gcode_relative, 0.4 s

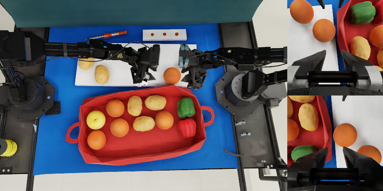R 45 -200 135, 4 48 -88, 99 -12 -2, 34. L 56 -83 130, -9 -63 -77, -99 14 0, 35. Camera -300 -30 977, 30 -1 -95, -2 -100 0

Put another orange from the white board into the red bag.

T1 G91 G1 X16.1 Y-11.4 Z-13.1 A-0.1 B-0.6 C-1.7 S33.7
T2 G91 G1 X19.5 Y-12.2 Z-13.5 A0.3 B-0.7 C-1.5 S34.0
